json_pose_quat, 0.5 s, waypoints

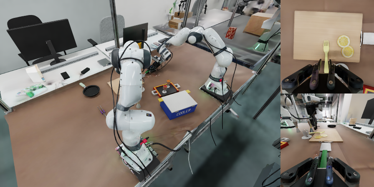R 605 -158 28, 5 92 -39, 100 -5 -1, 20. L 516 150 60, 8 1 -100, -3 -100 -1, 30. Camera -352 753 964, 55 -46 -70, -64 -77 0
{"right": {"position": [0.605, -0.158, 0.028], "rotation": [0.384, -0.606, -0.570, -0.400], "gripper": 0.020}, "left": {"position": [0.516, 0.150, 0.060], "rotation": [0.005, -0.999, 0.014, -0.039], "gripper": 0.030}}

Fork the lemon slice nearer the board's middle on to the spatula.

{"right": {"position": [0.604, -0.158, 0.028], "rotation": [0.383, -0.607, -0.571, -0.400], "gripper": 0.000}, "left": {"position": [0.519, 0.148, 0.031], "rotation": [0.004, -0.999, 0.013, -0.038]}}
